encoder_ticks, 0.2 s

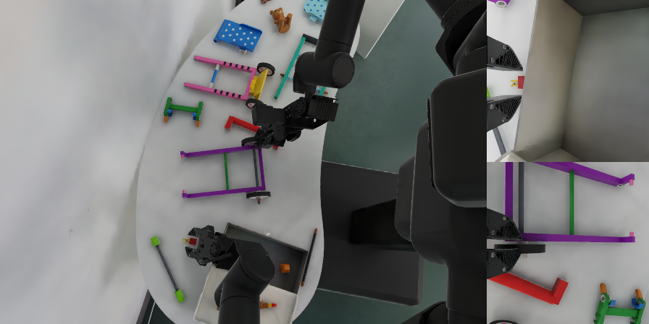R joints 99 -122 -56 -133 -107 3 -58, 345 -134 66, 46 14 -88, 30 -95 0, 12. L joints 82 143 34 -110 -48 19 -43, 470 193 24, 51 2 -86, -3 100 1, 33. Camera 329 160 963, 5 -23 -97, -98 -21 0
3171,655,1407,535,833,2081,1393,12,2976,3677,2440,795,1505,2265,1564,33

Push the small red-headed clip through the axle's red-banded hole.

3171,655,1407,535,833,2081,1393,0,2986,3682,2442,808,1509,2265,1571,33
